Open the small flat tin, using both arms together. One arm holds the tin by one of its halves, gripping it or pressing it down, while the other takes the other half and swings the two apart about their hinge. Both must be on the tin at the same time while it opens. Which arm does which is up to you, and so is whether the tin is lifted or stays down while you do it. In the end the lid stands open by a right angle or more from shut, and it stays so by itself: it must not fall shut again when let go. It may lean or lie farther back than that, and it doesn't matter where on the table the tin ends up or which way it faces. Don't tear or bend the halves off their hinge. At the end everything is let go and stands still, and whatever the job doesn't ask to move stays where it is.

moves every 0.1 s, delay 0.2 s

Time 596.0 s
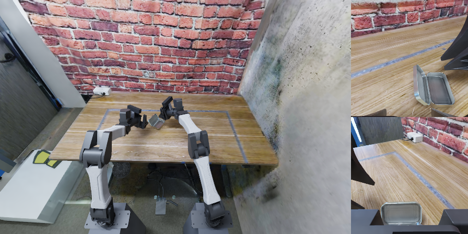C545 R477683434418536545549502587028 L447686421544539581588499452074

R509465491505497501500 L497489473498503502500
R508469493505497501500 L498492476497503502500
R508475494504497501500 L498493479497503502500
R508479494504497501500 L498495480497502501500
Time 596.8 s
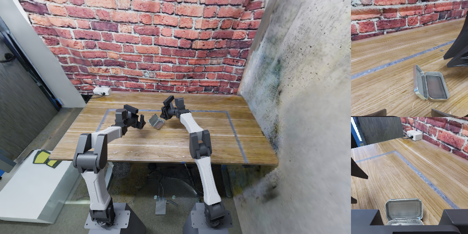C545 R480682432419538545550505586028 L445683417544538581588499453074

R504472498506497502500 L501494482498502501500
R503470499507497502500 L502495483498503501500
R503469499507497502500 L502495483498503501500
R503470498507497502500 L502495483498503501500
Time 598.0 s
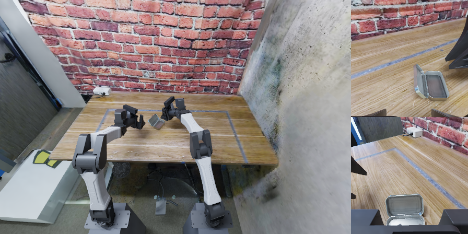C545 R481682431419538544550506587028 L444683417544538581588499452074

R500489501504498501500 L501494487
R498498501 L501496492
R498501501 L501500496
R498501502 L500505496
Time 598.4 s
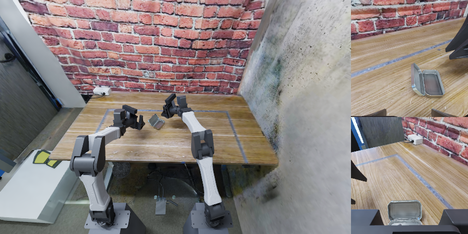C545 R482676430418535544548503587028 L445680414545538580587498452074

R499501502 L500505497
R499501502 L500504497
R499502502 L500504498
R499501502 L500504498
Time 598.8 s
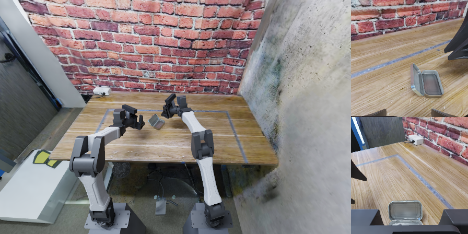C545 R482676430417535544548504588028 L445680413545539580587498451074

R499501502 L500504498
R499501502 L500504498
R499501502 L500503498
R499501502 L500503498
R499501502 L500503498
R499501502 L500503498
R499501502 L500502499
R499501502
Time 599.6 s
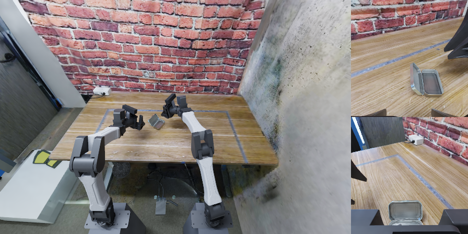C545 R482676430417535544548503588028 L445681413545540580587498451074

R499501502
R499502502
R499502502
R499502502
R499502502
R499502501
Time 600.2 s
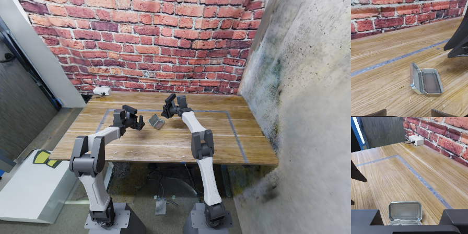C545 R482675430417535544548503588028 L445681413546540580587498451074

R499502501
R499502501
R499502501
R499502501
R499503501
R499503501
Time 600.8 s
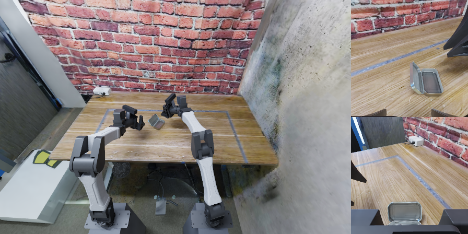C545 R481675431417534544548502588028 L445681413546540580587498451074

done
